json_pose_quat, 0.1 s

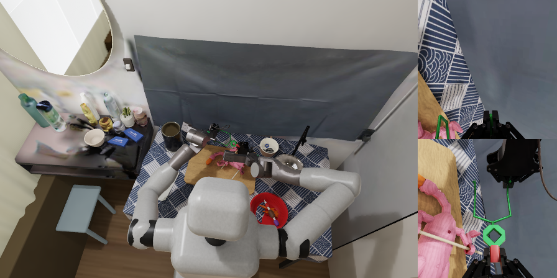R 524 -100 154, 78 34 -52, 60 -20 78, 14. L 618 15 155, 70 -35 -62, 59 -19 78, 4. Camera -181 10 1243, 56 4 -83, 7 -100 0
{"right": {"position": [0.524, -0.100, 0.154], "rotation": [0.173, 0.623, 0.609, 0.460], "gripper": 0.014}, "left": {"position": [0.618, 0.015, 0.155], "rotation": [0.382, 0.742, 0.509, 0.212], "gripper": 0.004}}

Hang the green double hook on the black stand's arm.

{"right": {"position": [0.524, -0.099, 0.154], "gripper": 0.000}, "left": {"gripper": 0.000}}
